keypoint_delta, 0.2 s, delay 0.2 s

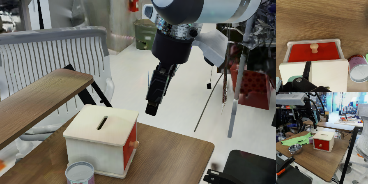R 38 362 599, -21 98 2, -28 -4 -96, 90. Camera 571, 0 48 88, 100 0 0

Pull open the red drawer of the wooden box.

R494528529491496512498502501
